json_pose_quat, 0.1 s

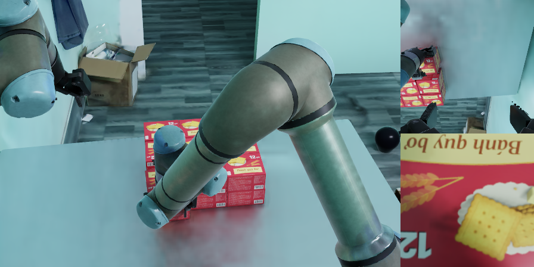R 501 9 35, 13 2 -99, 11 -99 0, 74. L 367 220 522, 45 0 -89, 1 100 0, 87. Camera -516 -15 1137, 78 -4 -62, -6 -100 0
{"right": {"position": [0.501, 0.009, 0.035], "rotation": [0.005, -0.996, -0.055, -0.066], "gripper": 0.074}, "left": {"position": [0.367, 0.220, 0.522], "rotation": [0.233, 0.004, 0.972, 0.001], "gripper": 0.087}}

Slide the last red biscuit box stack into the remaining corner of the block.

{"right": {"position": [0.525, 0.003, 0.034], "rotation": [0.004, -0.997, -0.033, -0.066], "gripper": 0.075}, "left": {"gripper": 0.088}}
